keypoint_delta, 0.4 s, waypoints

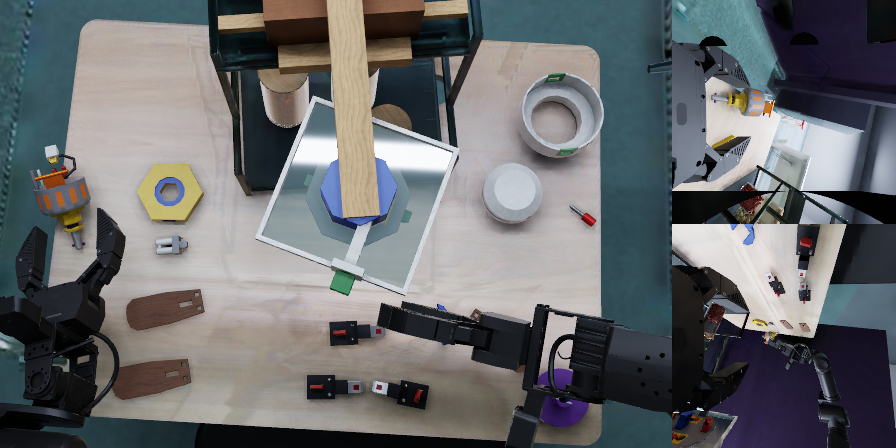R 59 1032 100, -92 28 26, -32 -94 -12, 97. L -366 1135 240, -12 34 93, 94 -25 21, 95. Camera 1206, 0 98 20, 100 0 0

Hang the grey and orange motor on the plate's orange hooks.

R493522535495504484493510427 L490512503484507501489485498
